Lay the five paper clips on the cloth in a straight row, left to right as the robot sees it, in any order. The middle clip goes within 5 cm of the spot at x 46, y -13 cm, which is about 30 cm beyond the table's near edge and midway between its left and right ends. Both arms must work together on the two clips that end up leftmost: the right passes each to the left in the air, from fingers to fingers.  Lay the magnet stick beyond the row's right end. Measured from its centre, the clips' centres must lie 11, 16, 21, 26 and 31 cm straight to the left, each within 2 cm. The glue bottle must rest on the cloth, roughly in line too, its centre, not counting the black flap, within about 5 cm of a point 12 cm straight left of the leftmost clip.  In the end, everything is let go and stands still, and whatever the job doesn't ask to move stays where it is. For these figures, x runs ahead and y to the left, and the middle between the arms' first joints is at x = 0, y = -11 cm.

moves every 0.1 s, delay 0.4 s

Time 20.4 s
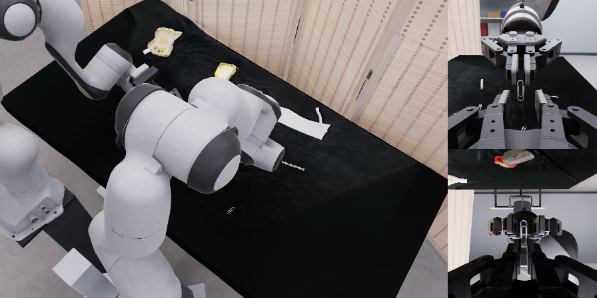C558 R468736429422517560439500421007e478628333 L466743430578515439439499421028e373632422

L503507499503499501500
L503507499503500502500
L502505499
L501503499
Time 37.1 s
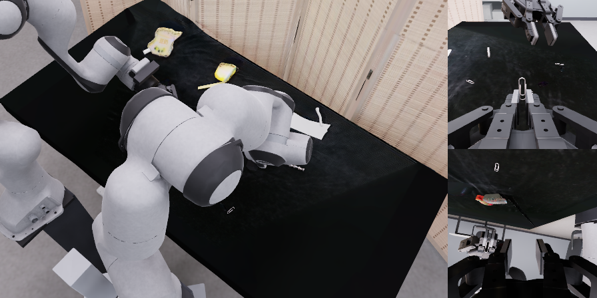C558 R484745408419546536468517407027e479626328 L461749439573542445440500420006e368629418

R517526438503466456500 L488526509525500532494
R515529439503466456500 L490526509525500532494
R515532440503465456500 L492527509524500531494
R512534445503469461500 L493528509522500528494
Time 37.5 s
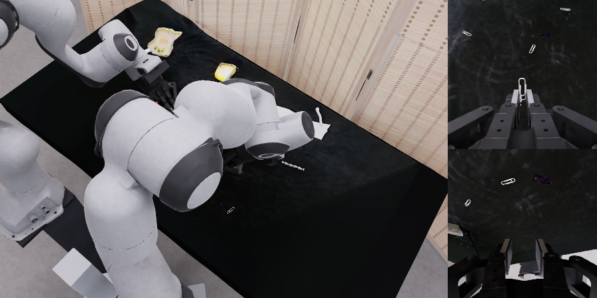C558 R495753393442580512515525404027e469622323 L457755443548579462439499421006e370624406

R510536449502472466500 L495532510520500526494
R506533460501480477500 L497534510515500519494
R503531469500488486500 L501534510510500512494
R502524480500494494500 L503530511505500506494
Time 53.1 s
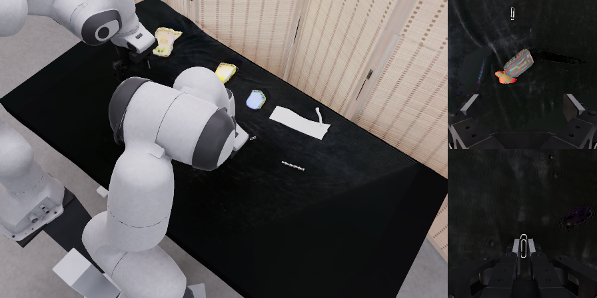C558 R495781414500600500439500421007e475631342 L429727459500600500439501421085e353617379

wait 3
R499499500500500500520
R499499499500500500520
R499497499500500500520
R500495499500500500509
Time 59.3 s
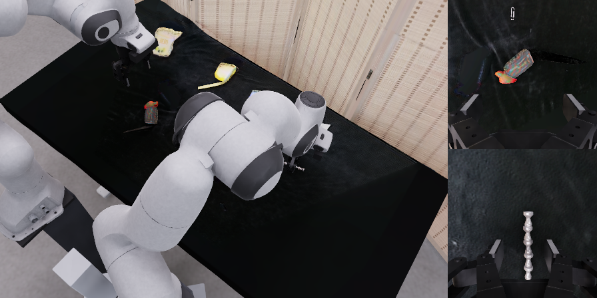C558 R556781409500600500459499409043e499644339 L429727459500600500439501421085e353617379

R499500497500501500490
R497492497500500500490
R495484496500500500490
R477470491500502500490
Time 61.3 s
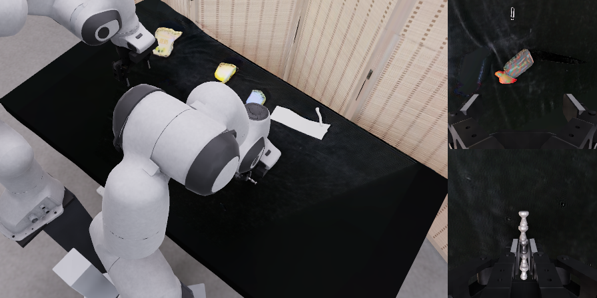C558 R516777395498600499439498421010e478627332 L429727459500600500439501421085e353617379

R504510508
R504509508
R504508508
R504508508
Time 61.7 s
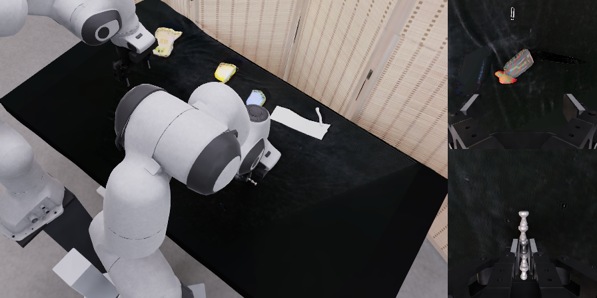C558 R516778395498600500439498421010e478628332 L429727459500600500439501421085e353617379

R505508508
R505507508
R505506508
R505506509
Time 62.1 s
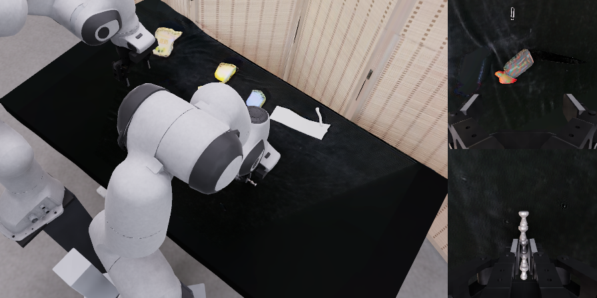C558 R516779395498600499439498421010e479628333 L429727459500600500439501421085e353617379

R504505509
R504505508
R503504507
R503502505
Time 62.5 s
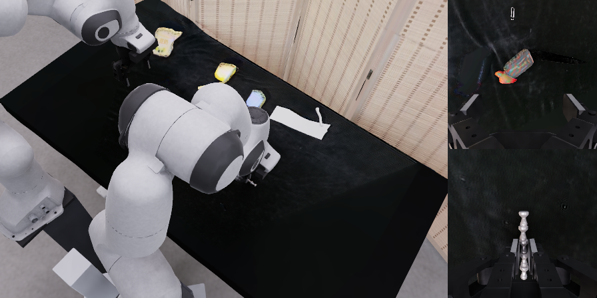C558 R516780395498600500439498421010e480629333 L429727459500600500439501421085e353617379

R503501503
R502501501
hold
hold
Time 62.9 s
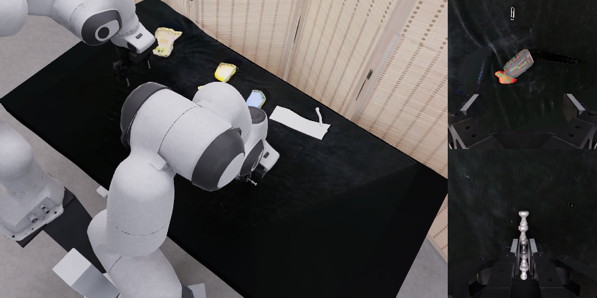C558 R516781396500600500439500421010e480629335 L429727459500600500439501421085e353617379

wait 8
R501500500500500500536
R501501500500500500536
R501498500500500500536
R500495499500500501525
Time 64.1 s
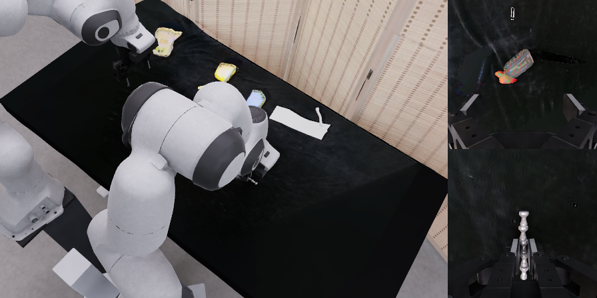C558 R517781397500600500439500421010e480630335 L429727459500600500439501421085e353617379

R499487499500500500512
R499480499
R498474499
R497468499
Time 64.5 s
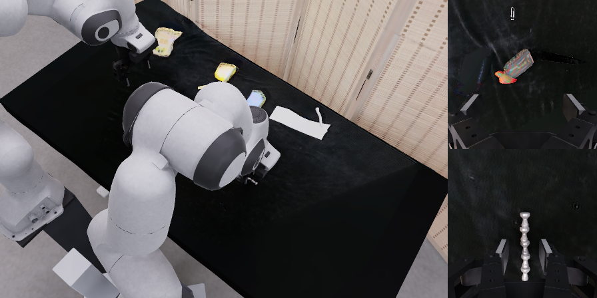C558 R517781397500600500439500421040e481630335 L429727459500600500439501421085e353617379

R498459512499493501481
R499451524499487501481
R501454541499473502482
R503460551499463502500
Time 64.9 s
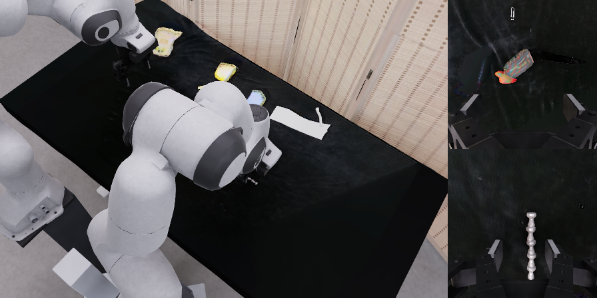C558 R518780399501600501439501421046e480630335 L429727459500600500439501421085e353617379

R504474558499455503500
R506487562499452503500
R507505562499450503500
R508517561498450503500
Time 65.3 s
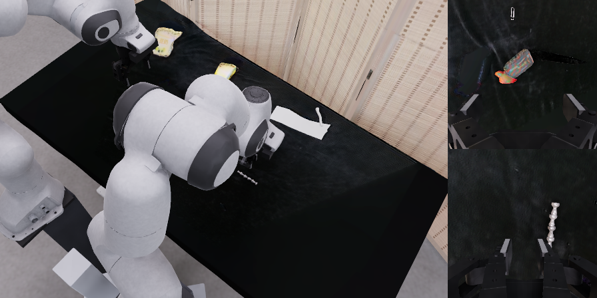C558 R521769410503600500457501410027e478629335 L429727459500600500439501421085e353617379

R506526550498457503500
R504528540498465503500
R501522525499477503500
R499513515499487503500
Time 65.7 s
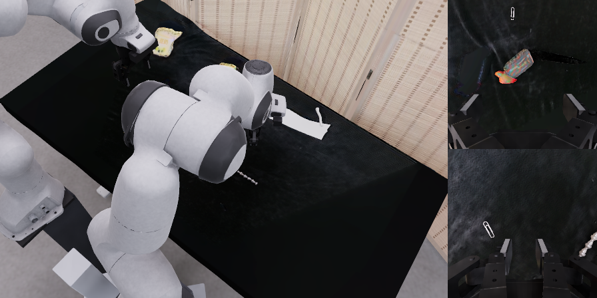C558 R524766427503600501505501400027e483634340 L429727459500600500439501421085e353617379

R497504508499493502500
R496498505499495501500
R496496503499496500500
R495497502499496500500
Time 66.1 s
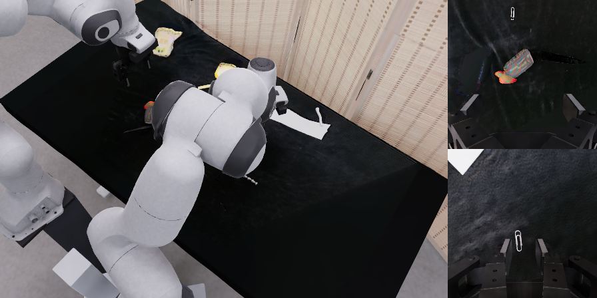C558 R526777436501600500530500405027e491643347 L429727459500600500439501421085e353617379

R496498501500496501500
R497500501500497501500
R498500502
R499499503
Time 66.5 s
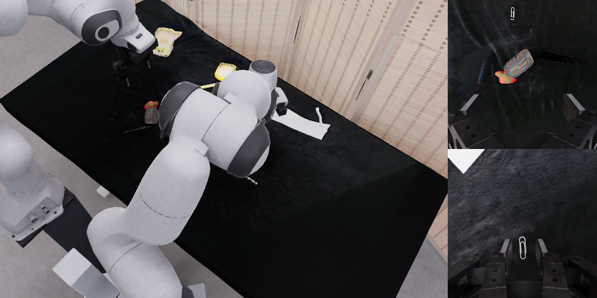C558 R526779437500600500532500405027e493646349 L429727459500600500439501421085e353617379

R499498503
R500498503
R500499503
R500500503
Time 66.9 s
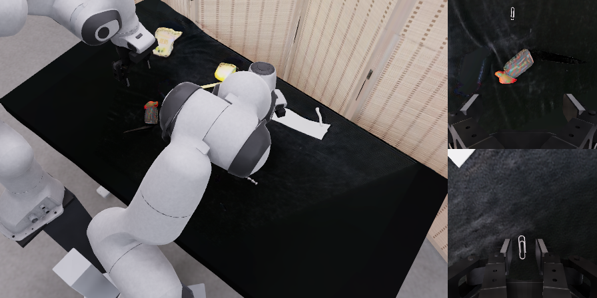C558 R525781437500600499532499405027e493647350 L429727459500600500439501421085e353617379

R500500503
R500501503
R500501503
R500501503
R500501503
R500501503
R500501503
R500501503
R500501503
R500501503
R500501503501498500473
R500501503501498500473
R500501503501498500475
R499502502500498500490
R499502501500498500493
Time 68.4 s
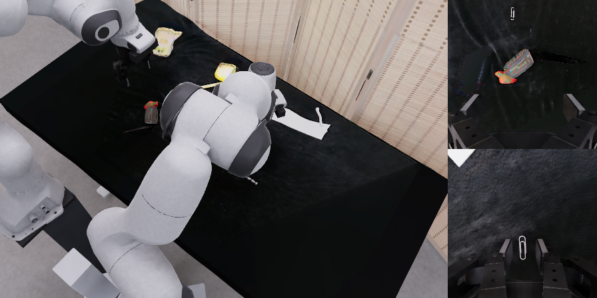C558 R525781437500600499533499406026e493647350 L429727459500600500439501421085e353617379

R499502501500498500493
R498495500500498500493
R496488500
R483475493500504500493
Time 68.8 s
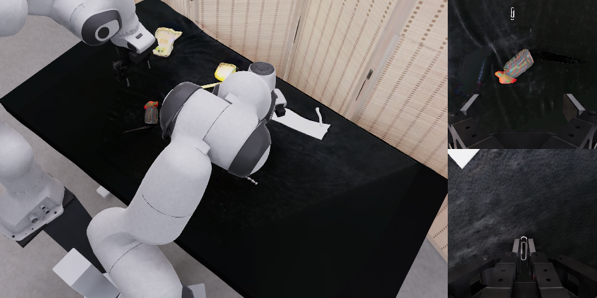C558 R525781437500600500533500406007e493647350 L429727459500600500439501421085e353617379

R469463487500510500493
R451458478500524500493
R435454469500536501493
R426460461500544500493
R423468455500548500493
R428481453500549499493
R434491453500550499493
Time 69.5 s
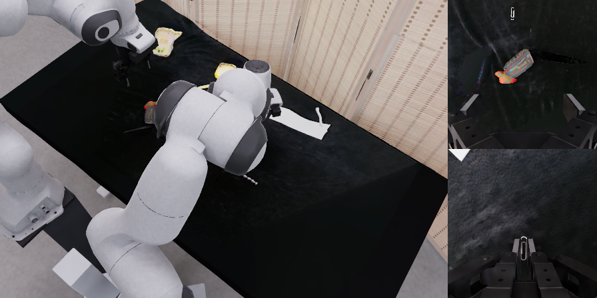C558 R517777437500600500515500401007e488642348 L429727459500600500439501421085e353617379

R448501459500543500493
R460506466500536500493
R476506475501523500493
R488503481501514500493
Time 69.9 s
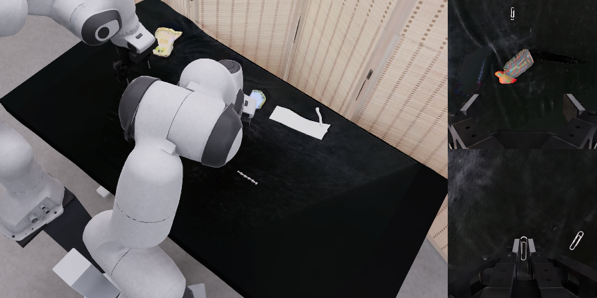C558 R498773430500600499472499404007e478634345 L429727459500600500439501421085e353617379

R495499487501507500493
R498498490501504500493
R498498492
R496499493
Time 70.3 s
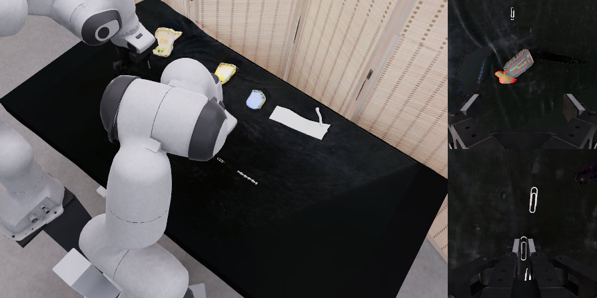C558 R486778423500600499443499418007e472632345 L429727459500600500439501421085e353617379

R495500493
R495501493
R495501494
R496500494
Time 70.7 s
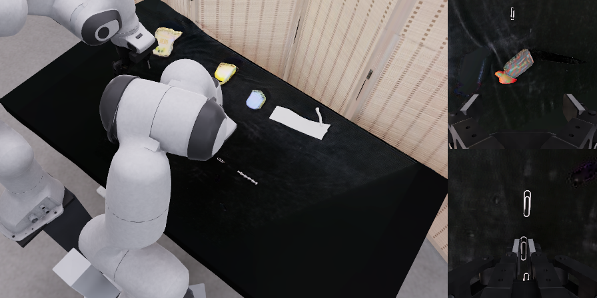C558 R486779422500600500440500420007e471632346 L429727459500600500439501421085e353617379

R496499494
R496499494
R496500494
R496500494
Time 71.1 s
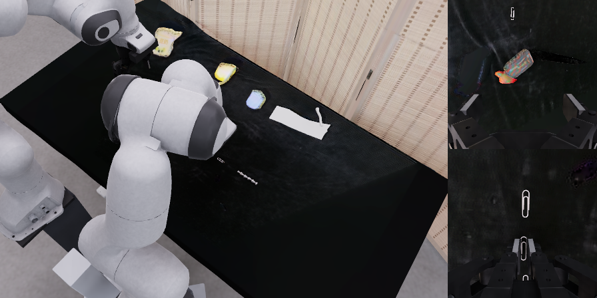C558 R486781422500600500439500420007e472633346 L429727459500600500439501421085e353617379

R496500494
R496500494
R496500494
R496500494
R496500494
R496500494
R496500494
R496500494
R496499494
R496498494
R496498494
R496497494
R496498494500501500520
R496498494500501500520
R496496494500501500520
R496494494500501500509
R497485494
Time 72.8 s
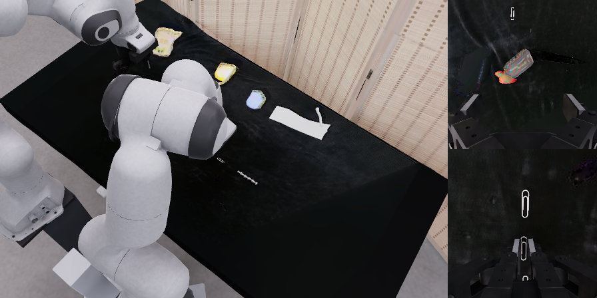C558 R486781422500600500439500421007e472633347 L429727459500600500439501421085e353617379

R497476494
R499452493500500500540
R500429490500500500540
R503409485499500500540
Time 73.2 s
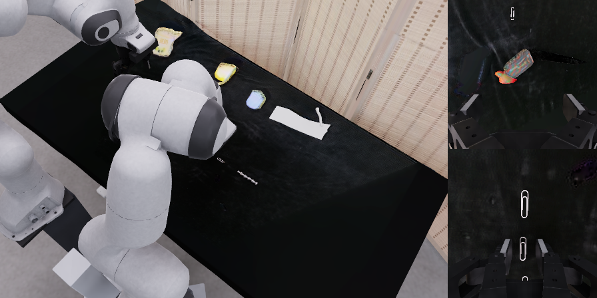C558 R486781422500600500439500421027e472632346 L429727459500600500439501421085e353617379

R507397479499499500540
R509397473499499500532
R510403470500499500519
R507419471500499501507
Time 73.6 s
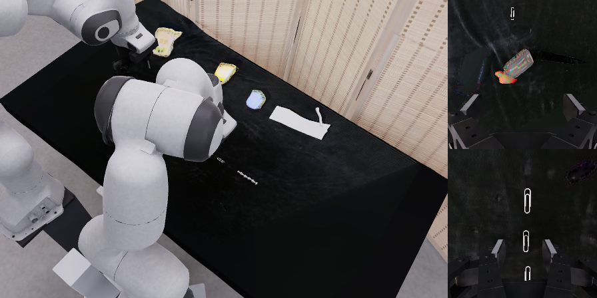C558 R486773423500600500438500421047e469629342 L429727459500600500439501421085e353617379

R503433473
R499453477
R497467482
R496480486
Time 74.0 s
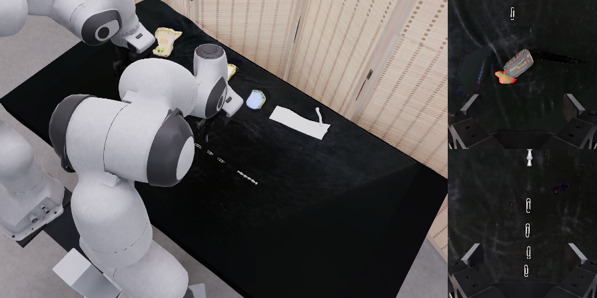C558 R491746420501600500438501421085e458621326 L429727459500600500439501421085e353617379

R495487488499499503500
R495491489499499503500
R495491489499499503500
R495491489499499503500
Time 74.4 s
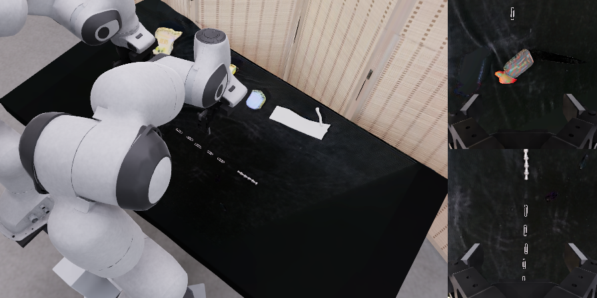C558 R493733417502600501438502421085e451618316 L429727459500600500439501421085e353617379

R495491490499499503500
R496491491
R496492493
R496495496
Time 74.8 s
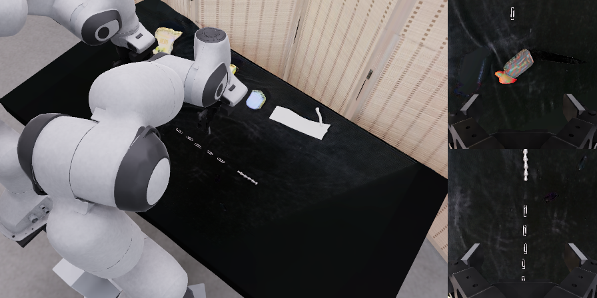C558 R493732416502600500438501421085e451618316 L429727459500600500439501421085e353617379

R496499497
R497502498
R499504498
R501504499
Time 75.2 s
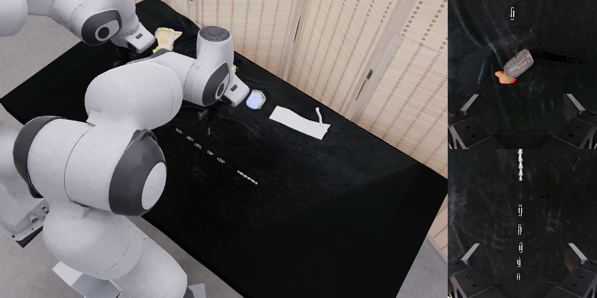C558 R492730414499600500439499421085e450618314 L429727459500600500439501421085e353617379

R501502500
R501501501
R501501502
R501500502
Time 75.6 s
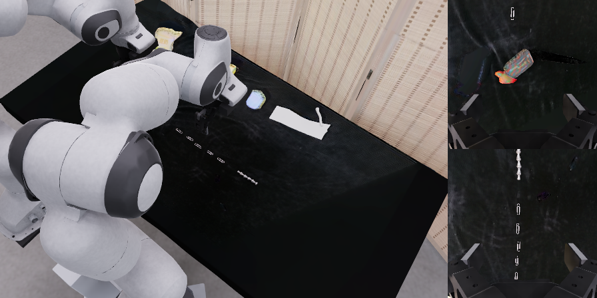C558 R491730413500600499439499421085e449618313 L429727459500600500439501421085e353617379

R501500502
R501501502
hold
hold
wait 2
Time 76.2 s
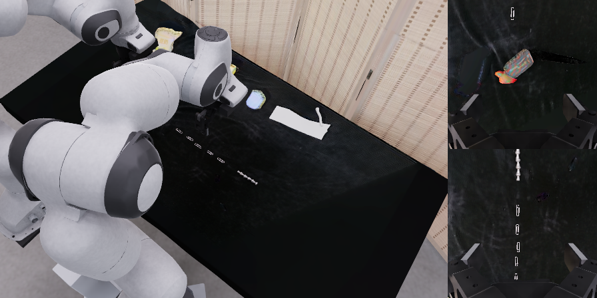C558 R491730413500600499439499421085e449618313 L429727459500600500439501421085e353617379

hold
hold
hold
hold
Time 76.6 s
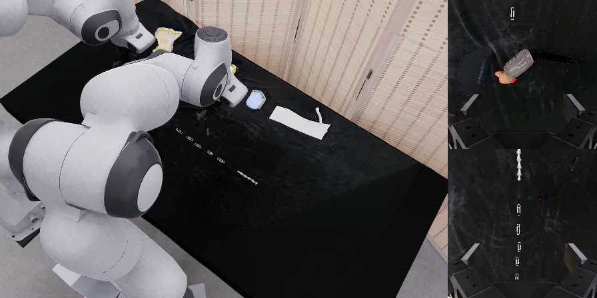C558 R491730414500600500439500421085e449618313 L429727459500600500439501421085e353617379

hold
hold
hold
hold
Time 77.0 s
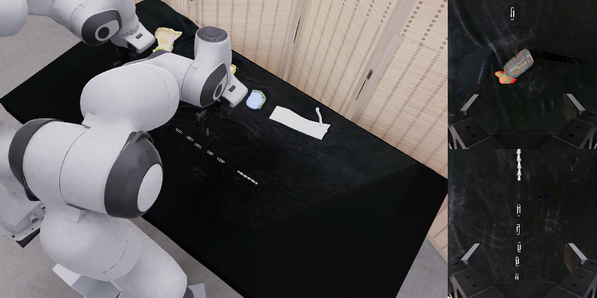C558 R491730414500600500439500421085e449618313 L429727459500600500439501421085e353617379

hold
hold
hold
hold
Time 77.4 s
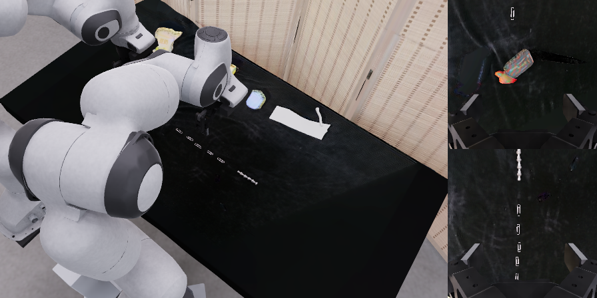C558 R491730414500600500439500421085e449618313 L429727459500600500439501421085e353617379

done
